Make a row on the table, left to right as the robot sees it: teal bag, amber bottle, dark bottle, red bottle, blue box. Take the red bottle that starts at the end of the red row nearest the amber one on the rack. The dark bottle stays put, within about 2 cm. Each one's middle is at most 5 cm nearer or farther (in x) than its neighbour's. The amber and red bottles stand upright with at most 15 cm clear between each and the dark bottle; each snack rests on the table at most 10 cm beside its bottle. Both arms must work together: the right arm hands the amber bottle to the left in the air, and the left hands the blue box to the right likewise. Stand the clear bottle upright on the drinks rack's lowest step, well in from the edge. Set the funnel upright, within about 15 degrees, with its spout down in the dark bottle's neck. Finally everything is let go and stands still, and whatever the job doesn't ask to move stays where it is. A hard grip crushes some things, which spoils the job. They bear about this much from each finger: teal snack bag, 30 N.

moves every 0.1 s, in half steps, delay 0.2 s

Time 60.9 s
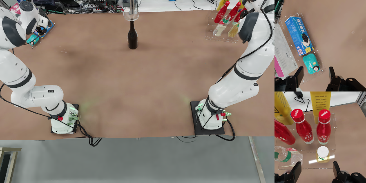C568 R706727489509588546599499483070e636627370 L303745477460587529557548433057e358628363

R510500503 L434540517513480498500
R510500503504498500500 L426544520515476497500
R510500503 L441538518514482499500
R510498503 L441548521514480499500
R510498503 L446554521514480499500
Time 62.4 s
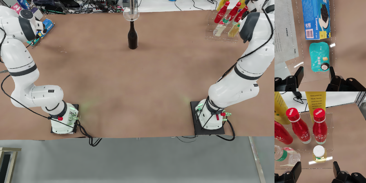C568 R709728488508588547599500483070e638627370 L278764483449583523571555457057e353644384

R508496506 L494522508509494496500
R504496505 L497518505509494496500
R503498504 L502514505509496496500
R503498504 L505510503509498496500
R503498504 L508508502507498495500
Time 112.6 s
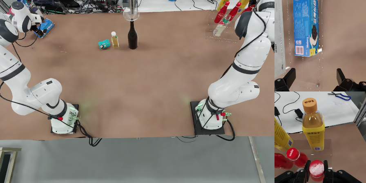C568 R714715509508583556599502484031e639634381 L288765490473594520584534457085e334646377

R497482496 L483534502490494506500
R498482499 L487532500491496504500
R499484502 L490530497491498504500
R498486504 L494528494491498504500
R499486506 L497526494491498504500
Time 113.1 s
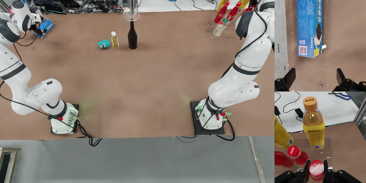C568 R714715508507583556599502484030e639633380 L285766492471594519584534459085e333649379

R499486506 L499526493491498504500
R499486506 L500526491492500503500
R501486507 L501522494495500502500
R502490505 L500516496
R503496504 L498508499
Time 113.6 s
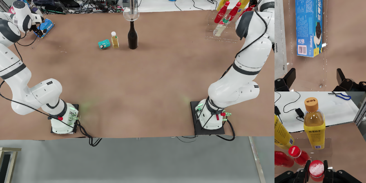C568 R714714508508583556599501484030e639633379 L285768491470594516584534458085e333650380

hold
hold
L500496500
hold
hold
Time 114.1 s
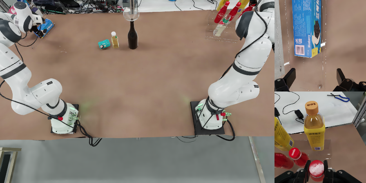C568 R714713508509582556599500484030e639632379 L284769491470594515584534458085e332651381

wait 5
R497500494 L499506497
R491500486 L498514499
R478500461500498500490 L492534503501500503500
R464498440500496500490 L487552507
R453496418502494501490 L485560510503500504500
R444492405502492501490 L485560519505502503500
R441492398501490503490 L484556526507502504500
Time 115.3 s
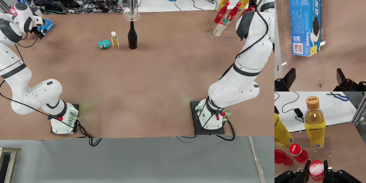C568 R712714504510582556599499483030e638630374 L283774489468594513584534458085e332653382

R434492397501490503490 L489544530508502502500
R429494399501490503490 L492536532508502502500
R425494402504490502490 L495528536508502502500
R440494425503492504490 L497520532506502501500
R433494435503494504490 L499514531507502499500
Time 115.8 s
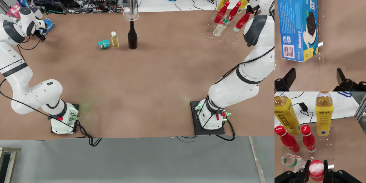C568 R702714488509583555599498487030e638622359 L282782491467593514583536458085e331658386

R427492441503494504490 L502510530507502499500
R417494443504494502490 L503508529507502499500
R431492455504494502490 L502506526505502498500
R426492461505494503490 L505506525
R421492465504496502490 L506508523
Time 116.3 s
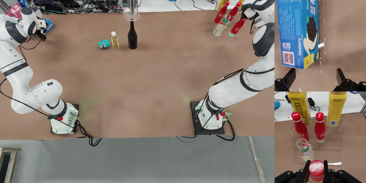C568 R690715478506583555600499491031e639619344 L282782494466593515583537458085e332660387

R414494466504496502490 L508508524
R433494473 L508510520
R433496476504498502490 L510508519
R434496479502498501490 L512508515
R423498482503498499490 L515508515
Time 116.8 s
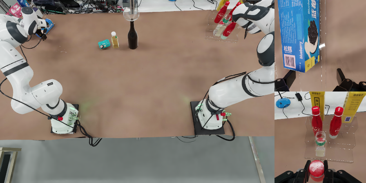C568 R674716473503582556600500495031e639618335 L283782496466593516583537458085e332661388

R442498485 L516510513
R440498489503498499490 L517510511
R438500490 L516508508
R428500491500498500490 L516508508
R445500493 L515508506
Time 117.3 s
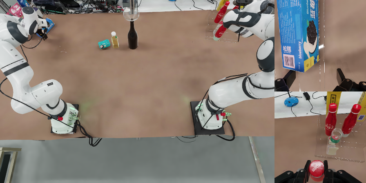C568 R659718472501582557600500498031e637618332 L284782496466593516583537458085e332661388

R444500495 L516508504
R442500494501500498490 L517508502
R432502496501498498490 L521508502
R448502495 L521508502
R446502496 L524508501
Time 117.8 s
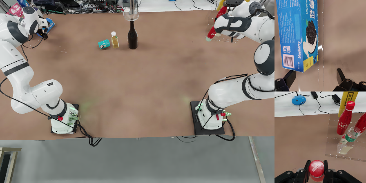C568 R644719471500582557600500501031e634617331 L285782497466593516583537458085e333661388

R443502497500500500490 L527508501
R431502498 L530508498
R449502498500500500490 L530508500
R446502499501500498490 L530506498
R445504501501500498490 L532504499
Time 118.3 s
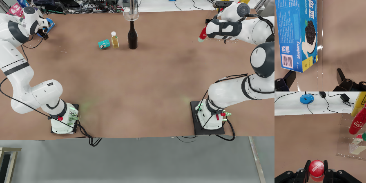C568 R628720471498582557600500504031e631617331 L286783496466593515583537459085e333661389

R434506501501500498490 L533502497
R451506503 L533502497
R448508504500500500490 L535500498
R444508507 L535500498
R432512509500500500490 L538500497
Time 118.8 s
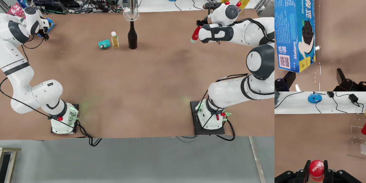C568 R613721469496582557600500507031e627617331 L287783496466593515583537459085e334661389

R449510511 L535498498
R444510516500500500490 L537498499
R441510518 L537498499
R428510521500500500490 L537498499504504497500
R442506524 L534498500504504497500
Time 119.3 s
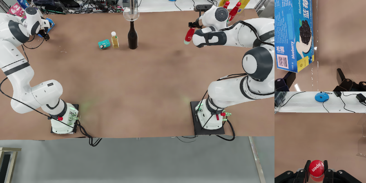C568 R601723467496582557600499509031e623618331 L288784495466593514583537459085e334660389

R439504526499500502490 L533498502505504498500
R435502529498500504490 L530498502505504498500
R423504530498500504490 L528498503504506497500
R439502529 L527498505504506497500
R436502527499500502490 L527498505505506496500
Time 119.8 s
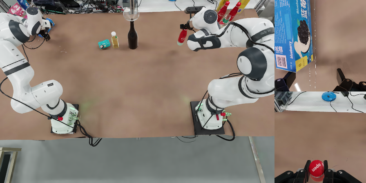C568 R584726466494582557599499512031e619618334 L289784494465593514583538459085e335659389

R433502528 L524498506505506496500
R422504529499500502490 L521498507505504498500
R439500529 L515498510504504497500
R437498530 L510496507
R433498532496502503490 L507496504
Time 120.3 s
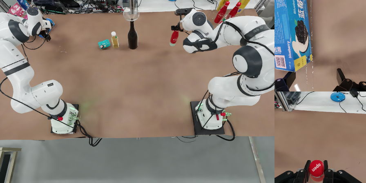C568 R571728466492581558599499515031e617619338 L291784494466593515583537458085e335658388

R421498533 L507496499
R439494534 L505496498
R435494538498504504490 L500496491
R430494542 L494496486
R418496545498502504490 L488496480502502501500
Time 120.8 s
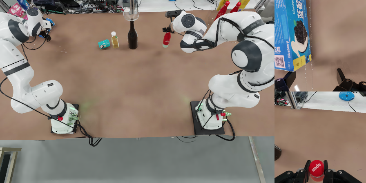C568 R556731465492582557598498518031e618620348 L292784493467593516583537458085e336657388

R433492546497504505490 L486496479
R431502554496504507490 L472496485502500505500
R429514562497504505490 L458496489503498508500
R423524568497504505490 L446496494503496511500
R440522561497506505490 L450496492502494510500
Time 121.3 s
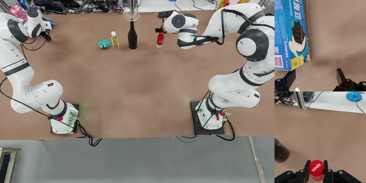C568 R545732467490582557598498520031e623623360 L292783493466592519581539457085e336657387

R447530569497508505490 L447498497503494511500
R458532575498508504490 L446500503502494513500
R462532577499508502490 L444500507504494514500
R467528571499508502490 L448502509503496511500
R475526564500508500490 L450504514503496511500
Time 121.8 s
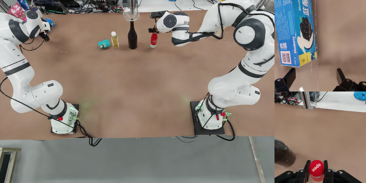C568 R534739472488582556598500521031e625630375 L287782493461590521579544458085e336657388

R484524557500508500490 L451508515503496508500
R491520552502508501490 L453510516501494507500
R495516547502508501490 L456512515501494507500
R499512545503510499490 L456512515501494507500
R503506542501510498490 L460512511499496506500
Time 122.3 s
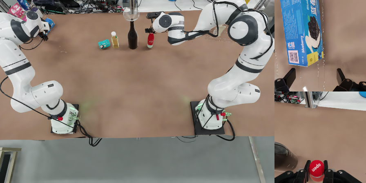C568 R529745477487582555598501522031e624636383 L284781495459588523578547459085e337658388

R505506539501510498490 L459512513500496504500
R507506538503508499490 L458512512500496504500
R509510534503508499490 L457512513499496506500
R511506535503508499490 L459512510499496506500
R509502534501508498490 L460512506499496506500
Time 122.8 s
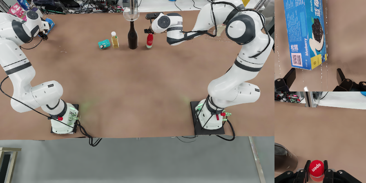C568 R528747477487582555598501521031e623638385 L283781497458587524578548460085e337659389

R510500532501508498490 L462512503498496504500
R510500532501508498490 L465512502498496504500
R511500531501508498490 L465510502498494504500
R511500531501508498490 L465512502498494504500
R508500527501508498490 L469512499498496504500
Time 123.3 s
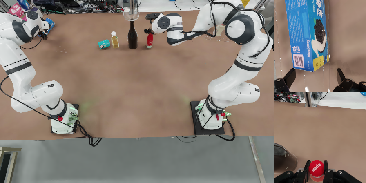C568 R528748478488582556598500521031e623638386 L282781498457587524577549460085e337660390

R504500518 L479510498
R500498509 L488506498
L495500497
L499496497
R502498496 L501494498
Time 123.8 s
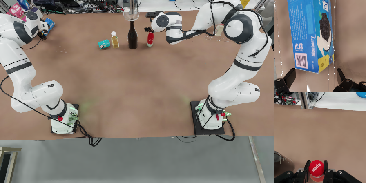C568 R529748482490582556598500518031e622640387 L278783498455587523577550461085e336662391

R502498496 L504496497
R502498496 L504498497
R502498496 L504498497
R502498496 L502498496
R502498496 L502498496
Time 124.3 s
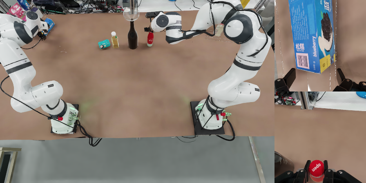C568 R529748482490582556598500518031e622640388 L278783498455586523577550461085e336663391

R502498496 L502498496
R502498496 L502498496
R502498496 L502498496
R502498496500500500540 L505498503
R502500496500500500540 L510496507
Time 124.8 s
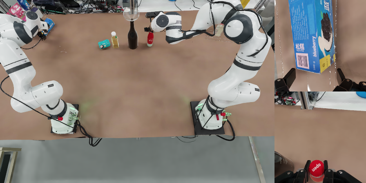C568 R529748482490582556598500517031e622640387 L278783498455587523577550461085e336663391

R502500496500498500540 L512496515
R502502496500498500540 L514496521
R503506495497498501537 L513496527
R501510494497498501527 L512500529
R502510492497498501518 L513504532
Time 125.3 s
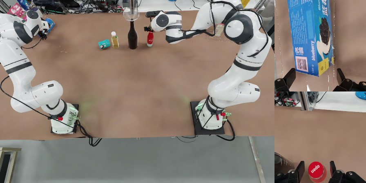C568 R529746482490582557599500517067e622639387 L280782500456587523577550460085e336663391

R502508492497498501508 L514508534
R503504495 L514512537
L513514539
R503498499 L515514540
R504496497 L514514541
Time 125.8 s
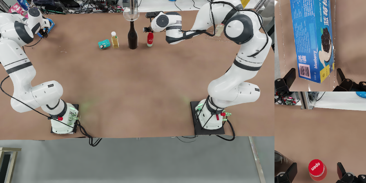C568 R529747481490582556599500517085e622639387 L282781504455586523577550460085e337664392

R504494497 L514514541
R505492496 L514514541
R506490494 L517516541
R506488492 L517516541
R507486490 L517516541
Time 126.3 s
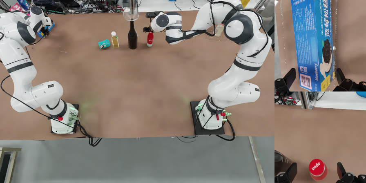C568 R529747481490582556599500517085e622639386 L284781508455586523577551462085e338667394

R507484490 L517516541
R508482489 L517516541
R508480489 L517516541
R507480486 L517516541
R507480486 L517516541
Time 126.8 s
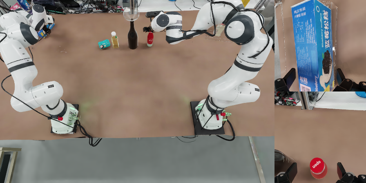C568 R529745480490582556599501517085e622637385 L287781513455586523577551462085e339671396

R508478484 L517516541
R508478484 L519516542
R508476484 L518516539
R509476482 L515516535
R509474482 L513516527
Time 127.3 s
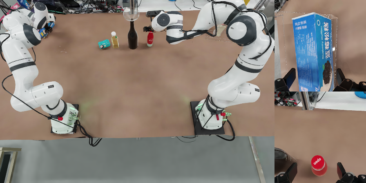C568 R529742478490582556599501517085e622635382 L289781518454586523578551462085e340674398

R509474482 L509516521
R511474483 L510514515496504495500
R510474485 L512514511495504493500
R510476485 L519512508491504486500
R510478485 L522510505490504481500
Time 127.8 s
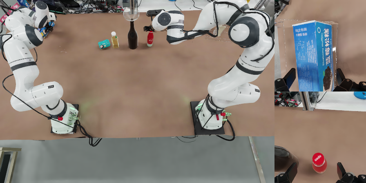C568 R530738475490582556599501516085e623632378 L290781520455587521578550462085e340677399

R507480486 L520508504487504473500
R507480486 L518508505486504467500
R507480488 L512508507486506467500
R507480490 L511510510487506468500
R507482490 L509514514491506475500
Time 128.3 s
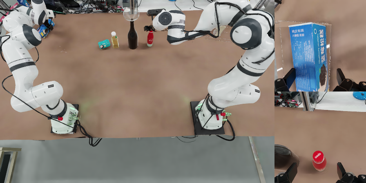C568 R530735472490582556599501516085e623630374 L293779518468594513585534459085e338679398

R506484492 L509518516495506479500
R506484492 L509520518499506486500
R504486493 L506518519500506491500
R506486494 L502514517501506494493
R505488496 L501512516501504494493
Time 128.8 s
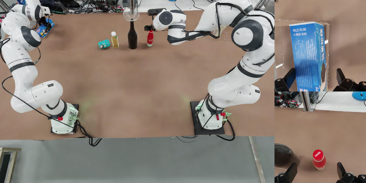C568 R531733471490582556599501516085e622628372 L292778518476596510587526458084e336683399

R505490496 L501512516501504494488
R504490497 L501512516501506494494
R502490496 L505516516501506494487
R502490496 L509516514501506494493
R502490496 L510516512501506494494
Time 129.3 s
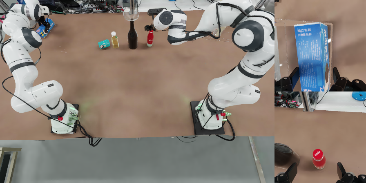C568 R531732471490582556599500516085e622627371 L290778519476596510587526458067e336685399

R503492499 L513518509499506493500
R503492499 L513518509498506495500
R503494499 L513518509500504496500
R503494499 L514516507
R503494499 L513512505
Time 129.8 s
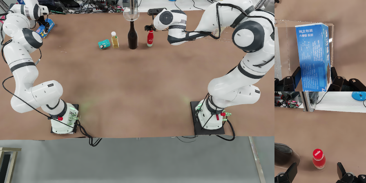C568 R531732470490582556599500517085e622627370 L290778520478597511587525457064e336687399

R500496500 L512510504
L512510504
L512510502
L511510501
L509510500
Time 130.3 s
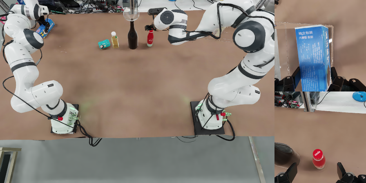C568 R531731470490582556598500518085e623627370 L290779521478597511587525457064e336689400

L509510500
L509510500
L510510498
L510510498
L510510498
L510510498
L510510498
L510508498
L510508498
L506508501
L504508502499496497500
L501508503499494497500
L495510504498492499500
L494512503500492500500
L492514503502492501500e506528506
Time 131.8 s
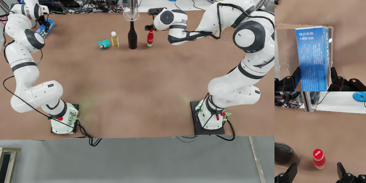C568 R531731470490582556598500518085e623627370 L291778521479597510588524458064e337690400

L492516503502492501500
L492516503502494501500
L490516502502494501500
L490516502504494502500
L490516502504494502460
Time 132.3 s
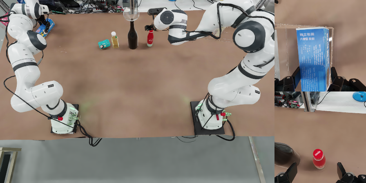C568 R531731470490582556598500518085e623627370 L291778521479597509588523459064e338693401

L490516502504496502460
L493516501502496501460
L497520496500496500460
L497520496500496500460
L497520496502496501460
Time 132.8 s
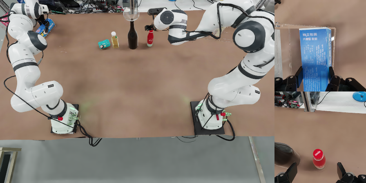C568 R531731470490582556598500518085e623627370 L290778522478597509588524460055e338694401

L497520496
L497520496
L497520496
L497520496
L497520496
L497520496
L497520496
L497520496
L497520496
L497520496
L497520496
L497520496
L497520496
L497520496
L497520496
L497520496
L497520496
L499516497
L499512497
L499506497
L499502497
L498498495
L497494494
L496492491
L495488488
L495488488
L495488488
L495488488
L494488490
L495488488
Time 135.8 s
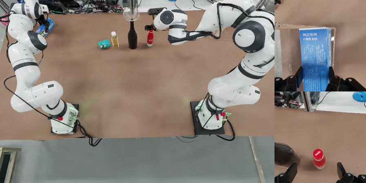C568 R531731470489582556598500518085e623627370 L290778522478597509588524460055e338693401

L497490489
L499496488
L500506487
L502514488
L501518489
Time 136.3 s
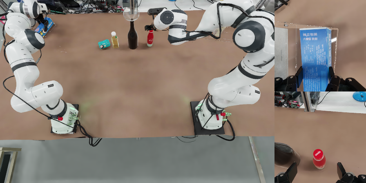C568 R531731470489582556598500518085e623627370 L289774522478597511589525462055e337689400

L501514494
L502510496
L503504499
hold
hold
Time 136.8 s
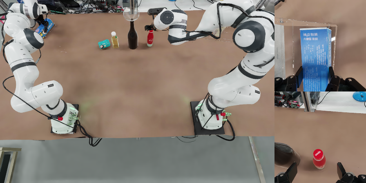C568 R531731470489582556598500518085e623627370 L289776520477597510589525461054e337688400

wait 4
L502504501498502499490
L502504501498504499490
L504506500498508499490
L504508500499510497490
L505510498499512497490
L505510498499510497490
L505512498501508498490
L506512497501506498490
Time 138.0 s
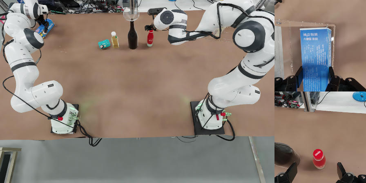C568 R531731470490582556598500518085e623627370 L290777520477597510588525459054e337688400

L505510498502506496490
L504508497502506496490
L504506497502504496490
L504506497
L504506497502504496514
L504506497501504498508
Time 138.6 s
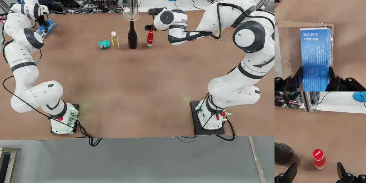C568 R531731470490582556598500518085e623627370 L290778520477597510587525458054e336687400

L504504497501504498508
hold
L496498498
L496498498
L496498498
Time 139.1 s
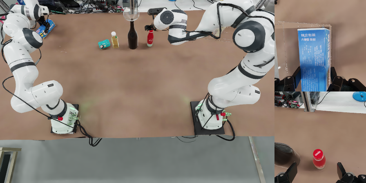C568 R531731470490582556598500518085e623627370 L291778520478597511587524456062e336686399

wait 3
L499496502
L499496502
hold
L499502502
L497506501501500503500
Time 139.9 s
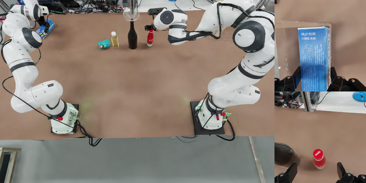C568 R531731470490582556598500518085e623627370 L291778520478597511587524456062e336686399

L497510501
L496514500502500505500
L495514502503500506500
L496516500503500508500
L496512500501500507500
L496508498501498507500
L496508498501498507500
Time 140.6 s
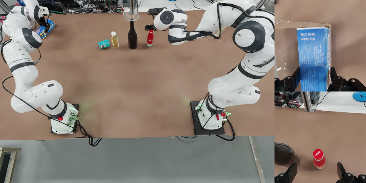C568 R531731470490582556598500518085e623627370 L291780520478597512586525456062e335685399

L496508498501498507500
L496508498500498504500
L496506498
L496506498
L496506498
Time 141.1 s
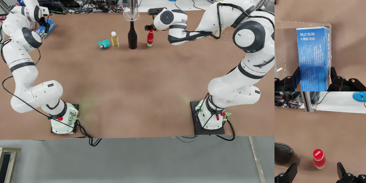C568 R531731470490582556598500518085e623627370 L291780520478597513586526456062e335685399

L496506498
L498504499
L498504499
L498504499
L498504499
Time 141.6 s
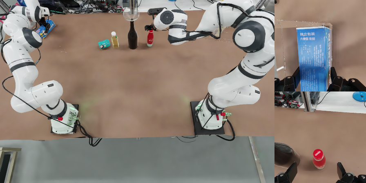C568 R531731470490582556598500518085e623627370 L290780520476596512586527456062e336685399

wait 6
L498504499500500500460
L496502500500500500460
L498504499500500500460
L501504498498500499460
L501504498498500499460
